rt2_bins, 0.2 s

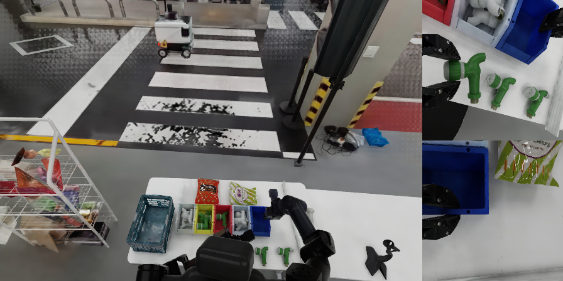R 496 -324 67, 18 0 -98, -2 -100 0, 10. L 297 -133 77, 15 -37 -92, -94 -35 -1, 40. Camera -100 46 1386, 70 1 -72, 3 -100 1

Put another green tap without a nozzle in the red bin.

0 128 128 128 128 128 128 255 130 129 129 128 127 128 193
